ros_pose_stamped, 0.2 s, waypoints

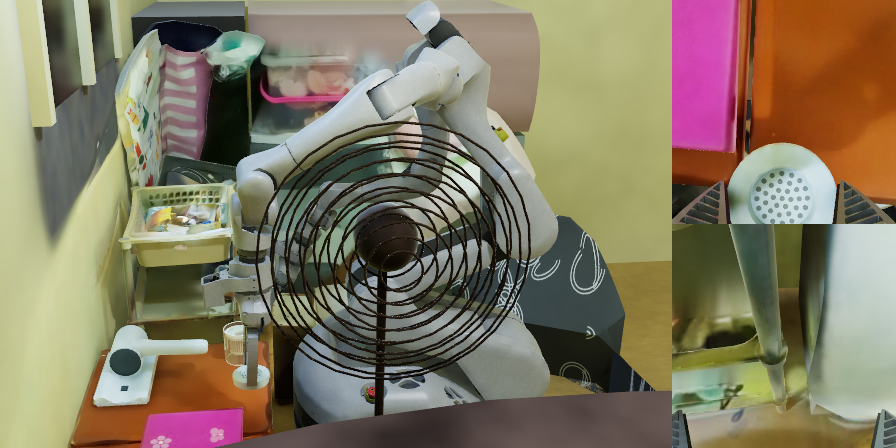R 437 -218 -297, 51 2 -86, 0 -100 -2, 119. L 422 505 -79, 5 2 -100, 14 -99 -1, 69. Base. Camera 313 1911 742, -4 -94 -34, -100 4 0
right_pose: {position: {x: 0.4370, y: -0.2177, z: -0.2970}, orientation: {x: -0.965, y: 0.004, z: -0.263, w: 0.009}}
right_gripper: {position: 0.1192}
left_pose: {position: {x: 0.4216, y: 0.5050, z: -0.0794}, orientation: {x: -0.997, y: -0.071, z: -0.023, w: 0.009}}
left_gripper: {position: 0.0694}
base: {forward: 0.0000, left: 0.0000, turn_left: 0.000}

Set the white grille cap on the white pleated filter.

left_pose: {position: {x: 0.4216, y: 0.5044, z: -0.0757}, orientation: {x: -0.997, y: -0.071, z: -0.023, w: 0.009}}
left_gripper: {position: 0.0615}
base: {forward: -0.0006, left: 0.0005, turn_left: 0.001}
